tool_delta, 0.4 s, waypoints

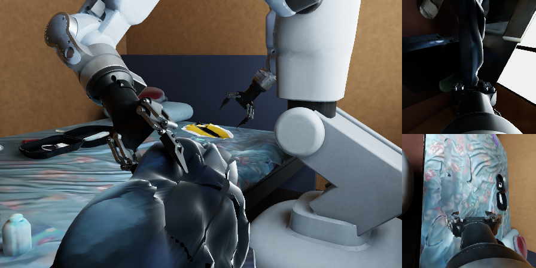R 110 261 1473, -64 75 15, -65 -64 41, 101. L -40 159 449, 52 59 -62, 69 -72 -11, 50. Camera 433, 0 21 98, 100 0 0

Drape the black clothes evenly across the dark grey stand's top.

R500500500500500500501 L508447507493502506461
